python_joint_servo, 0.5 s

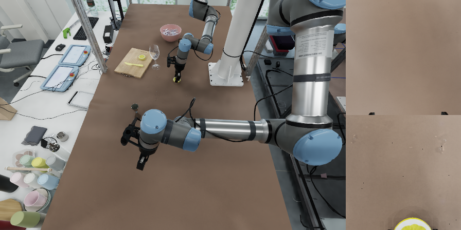R joints 18 -33 72 -83 92 73, 388 96 34, 17 2 -98, 7 -100 0, 56. L joints -92 -85 -96 -106 -134 4, 505 823 262, 21 1 -98, -25 -97 -6, 88. Camera 373 1104 1015, 2 -56 -83, -100 -4 0
right.servo_j([0.311, -0.569, 1.255, -1.454, 1.607, 1.278])
right.gripper.move(0.056)
left.servo_j([-1.602, -1.486, -1.669, -1.848, -2.346, 0.073])
left.gripper.move(0.088)

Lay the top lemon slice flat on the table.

right.servo_j([0.300, -0.572, 1.223, -1.419, 1.598, 1.285])
right.gripper.move(0.017)
